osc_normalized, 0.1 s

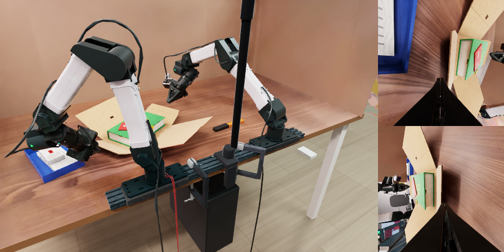R 449 -7 62, -15 78 -61, 34 -54 -77, 0. L 207 380 51, 43 -51 -75, 39 -64 66, 0. Camera -592 453 565, 76 -42 -49, -48 -88 0

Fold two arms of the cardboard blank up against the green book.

[0.000, -0.001, -0.002, 0.000, 0.000, 0.000, 1.00, 0.000, 0.000, 0.000, 0.000, 0.000, 0.000, 1.00]
